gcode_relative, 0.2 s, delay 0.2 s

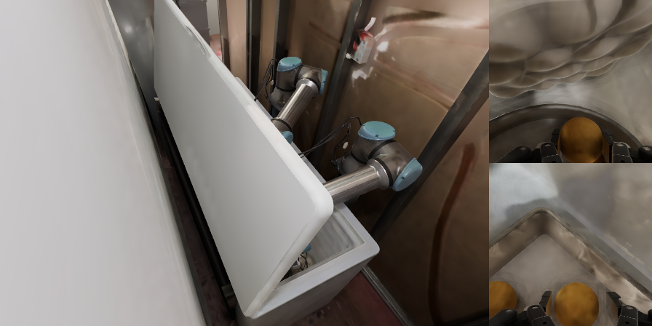R 313 42 43, -35 -23 -91, -64 76 6, 64. L 369 424 42, -16 27 -95, 34 92 21, 47. Camera 769 695 1471, -31 -59 -75, -89 46 0

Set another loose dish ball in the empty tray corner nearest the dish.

T1 G91 G1 X2.6 Y1.5 Z7.2 A0.0 B0.0 C0.0 S63.4
T2 G91 G1 X1.6 Y-2.7 Z8.7 A0.0 B0.0 C0.0 S7.4
